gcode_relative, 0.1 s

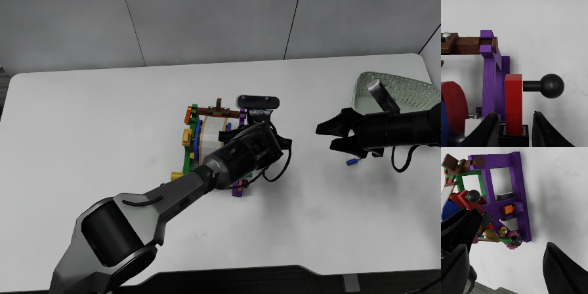R 347 -210 194, 28 68 -68, -25 -63 -74, 53. L 377 -61 144, 51 -5 -86, -15 -99 -3, 23. Camera 14 11 861, 43 0 -90, -4 -100 -2

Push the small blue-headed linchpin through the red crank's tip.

T1 G91 G1 X-6.5 Y-2.3 Z-13.7 A-3.4 B5.2 C-2.1 S52.3
T2 G91 G1 X-7.7 Y3.0 Z15.6 A-2.1 B0.8 C0.9 S23.5
